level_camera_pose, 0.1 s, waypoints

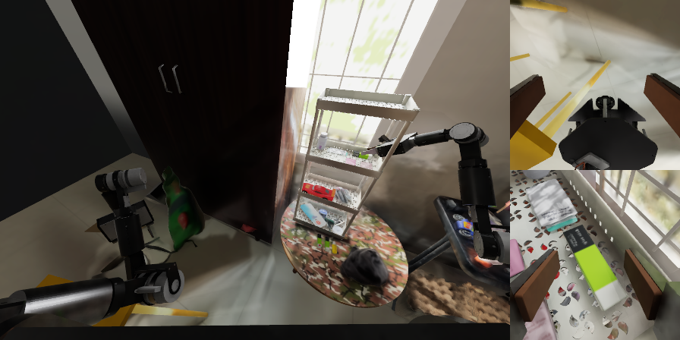R 524 431 666, -43 64 64, 83 0 56, 49. L -471 631 341, -1 99 -10, 74 8 66, 74. Base. Camera 967, -1 63 78, 100 2 0
R631608417457564564583500556049 L382658335499599490574508566074 B500500500

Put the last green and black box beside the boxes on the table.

R631612417458564564583500555049
